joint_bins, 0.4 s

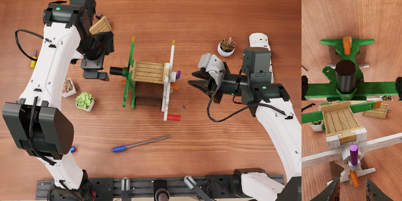R joints 3 77 48 -24 -50 -44, 307 -109 184, 36 78 -50, 90 -43 -2, 26. L joints -9 111 106 -82 17 -90, 365 146 180, -1 -29 -96, 99 -15 4, 89. Camera 27 19 880, 30 0 -95, -3 -100 -1

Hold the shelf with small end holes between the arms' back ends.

95 91 118 77 112 106 74 141 141 147 120 116 172 250
